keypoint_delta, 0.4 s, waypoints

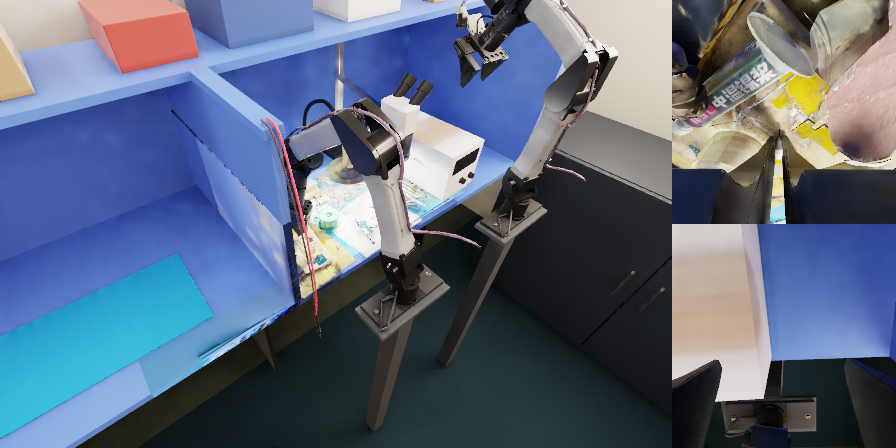R 394 406 1018, -30 86 40, 81 1 59, 87. L -95 693 669, -19 96 -22, 20 25 95, 5. Camera 713, 0 70 72, 100 0 0

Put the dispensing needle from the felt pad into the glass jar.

R500500500500499500500499500 L508448493468494523470501531
